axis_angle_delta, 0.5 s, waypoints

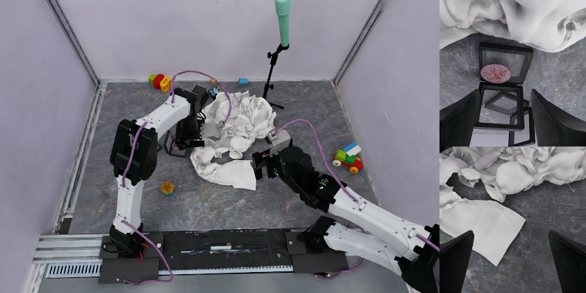R 243 -130 165, 81 37 -45, 43 -91 1, 85. L 370 154 70, 2 0 -100, -100 3 -2, 58. Camera -144 43 902, 51 -3 -86, -3 -100 2

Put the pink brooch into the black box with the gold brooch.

right position: 0.0 0.0 0.0; gripper: 8.6
left position: 1.1 0.5 -1.5; rotation: 0.08 0.18 -0.98 8.8; gripper: 5.8
